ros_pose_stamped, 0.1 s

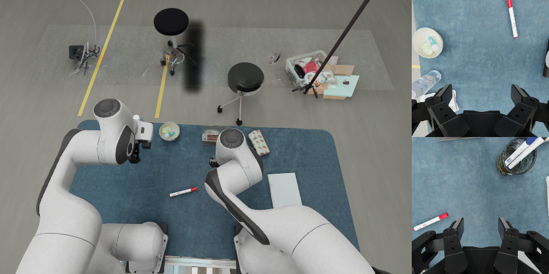R 281 -102 249, -1 -3 -100, -15 -99 3, 50. L 338 251 321, 1 2 -100, -100 0 -1, 85. Camera 42 -22 1138, 40 1 -92, 1 -100 0
right_pose: {position: {x: 0.2808, y: -0.1018, z: 0.2495}, orientation: {x: 0.997, y: -0.076, z: -0.002, w: 0.013}}
right_gripper: {position: 0.0497}
left_pose: {position: {x: 0.3384, y: 0.2506, z: 0.3211}, orientation: {x: -0.706, y: 0.708, z: 0.004, w: 0.009}}
left_gripper: {position: 0.0849}

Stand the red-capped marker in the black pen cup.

right_pose: {position: {x: 0.2704, y: -0.0664, z: 0.2236}, orientation: {x: 0.995, y: 0.103, z: -0.004, w: 0.009}}
right_gripper: {position: 0.0500}
